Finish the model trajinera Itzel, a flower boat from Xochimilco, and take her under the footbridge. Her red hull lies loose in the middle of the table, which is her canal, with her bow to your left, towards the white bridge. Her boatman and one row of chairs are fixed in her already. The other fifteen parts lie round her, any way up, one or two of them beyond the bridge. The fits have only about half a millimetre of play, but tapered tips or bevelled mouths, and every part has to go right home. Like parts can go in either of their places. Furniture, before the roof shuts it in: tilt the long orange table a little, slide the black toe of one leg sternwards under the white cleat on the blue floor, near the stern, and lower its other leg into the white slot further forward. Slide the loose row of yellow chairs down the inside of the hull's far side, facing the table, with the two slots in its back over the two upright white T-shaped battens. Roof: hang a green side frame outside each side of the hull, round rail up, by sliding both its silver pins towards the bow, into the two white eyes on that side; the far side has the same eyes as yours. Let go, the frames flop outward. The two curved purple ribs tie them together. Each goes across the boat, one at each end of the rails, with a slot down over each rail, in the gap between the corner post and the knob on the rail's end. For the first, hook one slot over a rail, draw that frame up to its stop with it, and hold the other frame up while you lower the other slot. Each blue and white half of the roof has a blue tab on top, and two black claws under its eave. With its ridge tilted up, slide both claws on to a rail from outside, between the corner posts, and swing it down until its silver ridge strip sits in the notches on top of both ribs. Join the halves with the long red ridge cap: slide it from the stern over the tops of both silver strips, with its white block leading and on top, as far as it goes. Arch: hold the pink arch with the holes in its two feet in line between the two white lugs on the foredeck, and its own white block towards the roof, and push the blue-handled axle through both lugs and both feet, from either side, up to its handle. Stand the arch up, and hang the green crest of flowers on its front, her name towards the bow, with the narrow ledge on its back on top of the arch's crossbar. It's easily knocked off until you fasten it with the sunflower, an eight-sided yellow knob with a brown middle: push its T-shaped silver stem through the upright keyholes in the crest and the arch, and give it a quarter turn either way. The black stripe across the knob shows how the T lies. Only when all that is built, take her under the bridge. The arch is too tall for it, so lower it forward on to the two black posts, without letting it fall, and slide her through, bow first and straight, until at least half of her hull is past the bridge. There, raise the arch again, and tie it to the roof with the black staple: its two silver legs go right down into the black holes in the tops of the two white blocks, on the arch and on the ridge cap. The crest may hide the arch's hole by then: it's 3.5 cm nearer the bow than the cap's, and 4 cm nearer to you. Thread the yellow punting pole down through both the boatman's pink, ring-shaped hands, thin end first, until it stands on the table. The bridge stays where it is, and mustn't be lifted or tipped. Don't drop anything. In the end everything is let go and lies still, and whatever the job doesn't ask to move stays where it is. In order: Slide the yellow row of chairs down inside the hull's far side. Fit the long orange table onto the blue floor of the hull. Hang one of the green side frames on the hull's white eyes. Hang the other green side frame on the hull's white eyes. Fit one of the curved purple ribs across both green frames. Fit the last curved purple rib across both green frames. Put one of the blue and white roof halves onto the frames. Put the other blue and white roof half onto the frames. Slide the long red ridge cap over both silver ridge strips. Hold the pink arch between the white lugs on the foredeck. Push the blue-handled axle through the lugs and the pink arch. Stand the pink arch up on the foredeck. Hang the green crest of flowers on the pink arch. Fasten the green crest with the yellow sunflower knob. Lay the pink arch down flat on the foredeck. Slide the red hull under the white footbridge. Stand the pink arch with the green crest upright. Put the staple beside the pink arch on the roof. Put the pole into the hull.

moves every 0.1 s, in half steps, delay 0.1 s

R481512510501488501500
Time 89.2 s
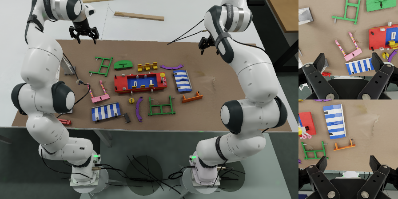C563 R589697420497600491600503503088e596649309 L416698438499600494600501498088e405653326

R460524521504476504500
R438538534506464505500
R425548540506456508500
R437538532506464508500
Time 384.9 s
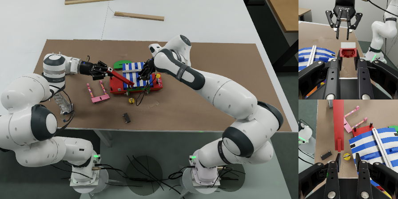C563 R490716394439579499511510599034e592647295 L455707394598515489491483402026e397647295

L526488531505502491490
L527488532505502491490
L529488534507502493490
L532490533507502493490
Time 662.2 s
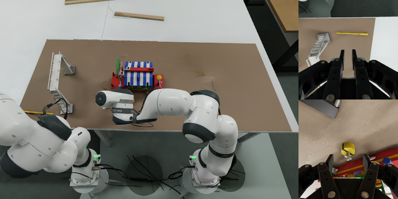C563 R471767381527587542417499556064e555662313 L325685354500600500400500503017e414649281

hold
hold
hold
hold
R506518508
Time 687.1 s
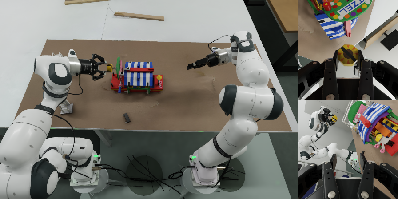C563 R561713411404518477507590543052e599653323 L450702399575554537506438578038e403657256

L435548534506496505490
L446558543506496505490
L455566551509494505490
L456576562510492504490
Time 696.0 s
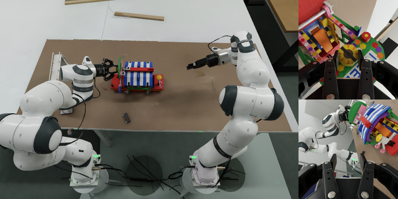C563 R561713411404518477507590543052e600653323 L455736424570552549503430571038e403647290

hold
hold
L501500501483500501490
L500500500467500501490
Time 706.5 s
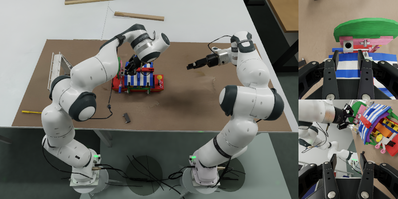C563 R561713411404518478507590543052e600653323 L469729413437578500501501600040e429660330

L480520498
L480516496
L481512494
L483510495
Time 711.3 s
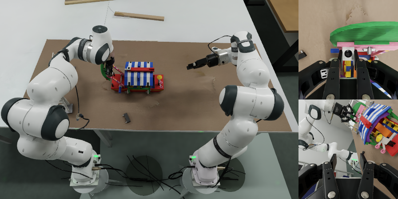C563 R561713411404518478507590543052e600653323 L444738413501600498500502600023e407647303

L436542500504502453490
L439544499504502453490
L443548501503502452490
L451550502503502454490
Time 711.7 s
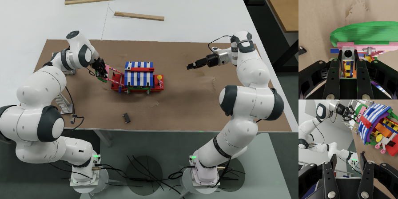C563 R561713411404518478507590543052e600653323 L436743413530595499500501600023e403647299

L463540502504502469490
L469536505501502474490
L475532507500504479490
L479528506500504482490
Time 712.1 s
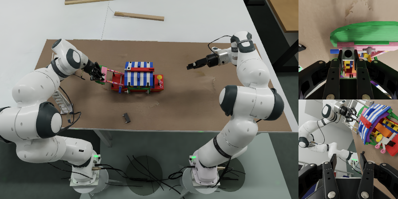C563 R561713411404518478507590543052e600653323 L431748413549587500499500600023e400647300

L482528505500504484490
L483526507499504486490
L486524507498506487490
L486524507498506487490
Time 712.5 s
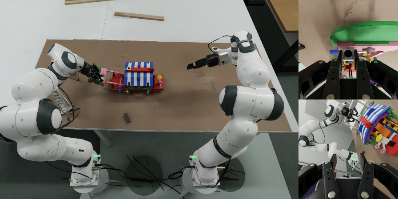C563 R561713411404518478507590543052e600653323 L428751413557582501499499600023e400647302

L486524507498506487490
L488526505499506486490
L489522506498506490490
L492516506498506496490
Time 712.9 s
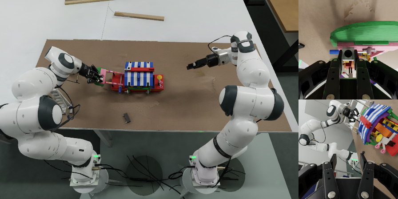C563 R561713411404518478507590543052e600653323 L427753413563577502499499600023e399647305

L495512506499506499490
L496510504497506500490
L496508504497506500490
L496508504497506500490
L496508504497506500490
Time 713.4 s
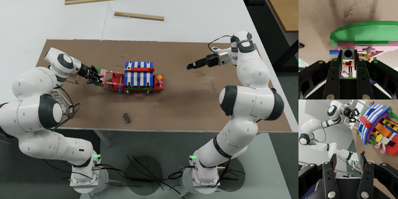C563 R561713411404518478507590543052e600653323 L427754413565576501499499600023e399648306

L496508504
L497506503
L499504501
hold
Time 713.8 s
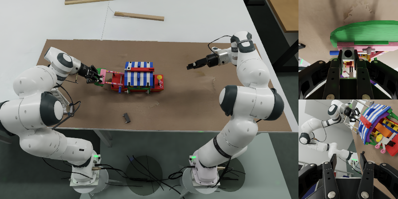C563 R561713411404518478507590543052e600653323 L426754413565576499501500600023e399648308

hold
hold
hold
hold
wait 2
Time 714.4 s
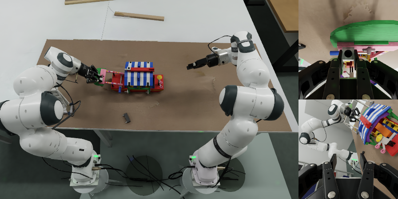C563 R561713411404518478507590543052e600653323 L426754414565576499501500600023e399648309

hold
hold
R504500480 L501502499501498501515
R509500460 L501502499500498500515
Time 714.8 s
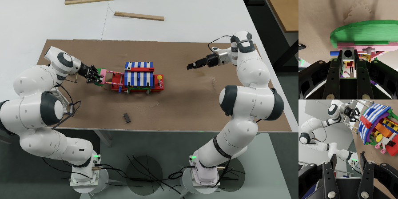C563 R561713411404518477507590543052e600652322 L426754414565576499502500600023e399648309

R514498433 L491492498500498500515
R517496408 L483482498500498500510
R516494407 L476474500
R514494400 L470460500
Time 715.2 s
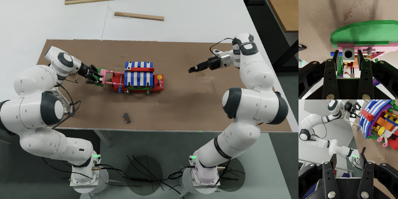C563 R564714403405519475508590542052e602651317 L426754414564577499502500600038e399648309

R512496396 L467450498
R508498403 L468448493
R507498413 L468426491500498500500
R506498420 L470408489499498501500
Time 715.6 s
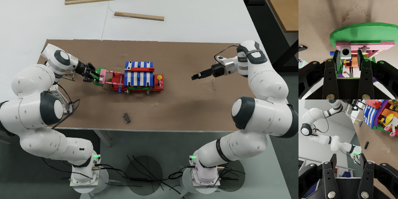C563 R566713390405519475507590542052e607649305 L422751415563578499502499600038e399648308

R506500436 L474406487
R502500456 L488398487499496504500
R500500473 L501396487501496508500
R498502485 L512390487501496511500
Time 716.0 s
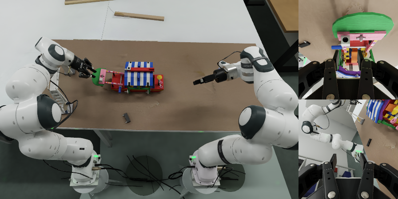C563 R568712382405518476506590543052e610648296 L418740415560580499502499600038e399647304

R498504490 L515414486500496506500
R498504493 L538430488499496507504
R498504493 L557448489499496510500
R498502493 L577452491499498513500
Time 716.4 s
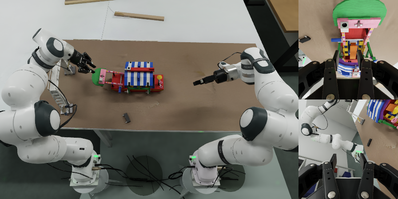C563 R568713382404518477506590544052e611648295 L422729416555583501502498600040e399647298

R498500493 L565460493499498510500
R498498496 L566464497502496510500
L567470500504494511500
L578472502504494511500
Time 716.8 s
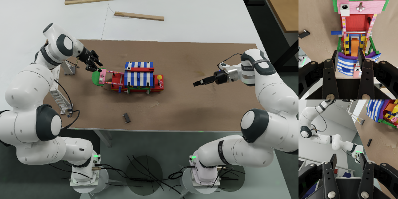C563 R568713381404518478507590543052e611648293 L433725415549587499503499600042e401647297

L565476499502496510500
L567476500502496510507
L570478503502494510507
L580480506504494511507
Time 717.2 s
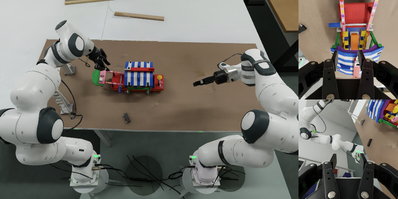C563 R567713381404518478507590543052e611648292 L445723415544590500503499600045e403647296

L566484507502494510500
L569488510502496510500
L570490514502494510500
L580490515501494511500
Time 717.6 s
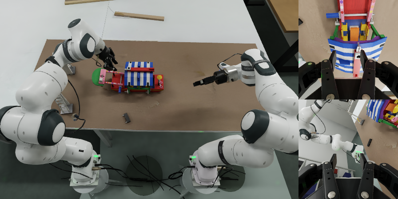C563 R567713381404518478507590543052e611648292 L457721415538592502502497600049e405647297

L566490513501496508500
L570490514501496508506
L573492517501494508506
L582492519501494511506
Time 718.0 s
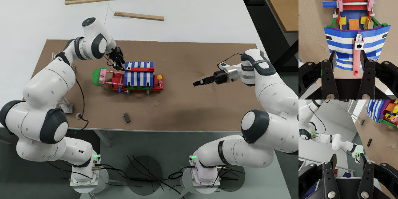C563 R567713381404518478507590543052e611648292 L468721416533595502502497600052e407647301

L568492517501494508500
L572492518501496508500
L575492518501494508500
L585494519502494510500
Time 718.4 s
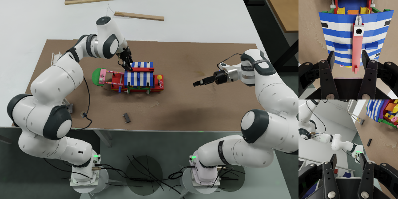C563 R567713381404518478507590543052e611648293 L480721417527596503502496600055e410648306

L570494517501494508500
L575496518501496508507
L576498519499496510507
L585498519499494513506
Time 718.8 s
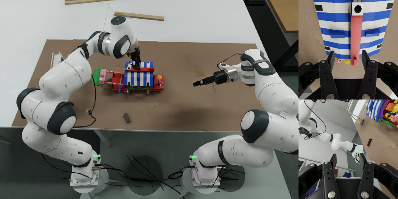C563 R567713381404518478507590542052e611648293 L492721418522597504502495600058e414650313

L567498514499494510500
L572500513498496511500
L572502513497496513500
L580504515497494516500
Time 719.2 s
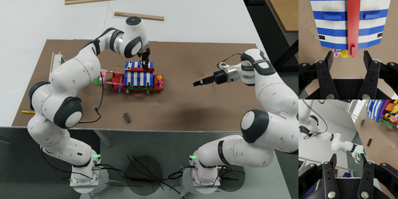C563 R567713381404518478507590543052e611648293 L504722419517598506502494600061e418653320

L567504514498494511500
L572510515498494511506
L573514514498494514506
L580516515498494517506
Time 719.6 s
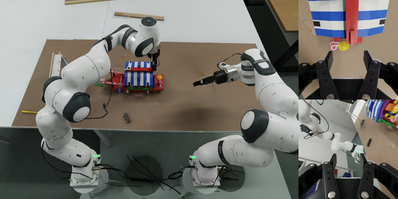C563 R567713381404518478507590543052e611648293 L515724420511599506502493600064e425658329

L569512513498496514500
L570520514498496514500
L569528516498494517500
L575534515500494518500
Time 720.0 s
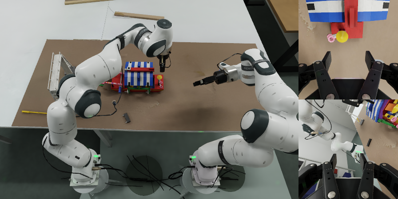C563 R567713381404518478507590543052e611648293 L526728421503600507502493600067e434666336

L563528513500494516500
L556542515500494516507
L548554516501494517507
L546564517503496518506
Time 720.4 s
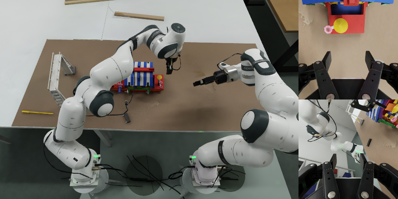C563 R567713381404518478507590543052e611648293 L536735421496600506502494600070e446678342

L538550512502496515500
L527556508504496514500
L513562506504496514500
L504572504504496514500
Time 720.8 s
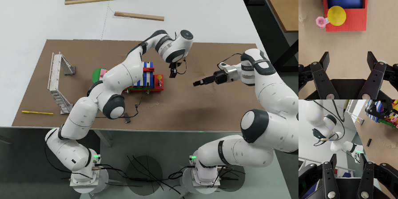C563 R567713381404518478507590543052e611648293 L541746423488599506502494600074e455691345

L499554501504496514500
L496556502505496512500
L496560502507498514500
L496570502507498514500
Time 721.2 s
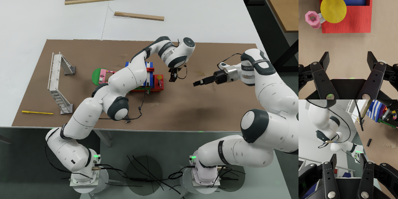C563 R567713381404518478507590543052e611648293 L541758423483598505501495600074e459697346

L497554503506498511500
L497554503506498511500
L493546505506498508500
L493540505506498508500
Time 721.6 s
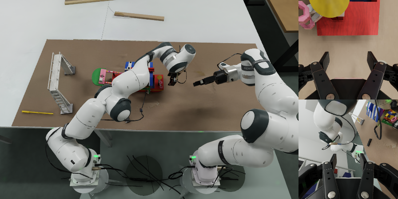C563 R567713381404518478507590543052e611648293 L541769422478597505501495600074e461702346

L493526505507498507500
L492520503507498507500
L490516502506500505500
L489514501506500505500
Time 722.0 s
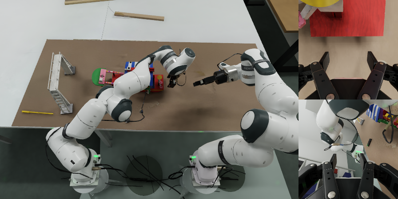C563 R567713381404518478507590543052e611648293 L540775423476597506501495600074e461704346

L487510502506500505500
L486508501506498505500
L483506501504498504500
L483506501504498504500e496466486
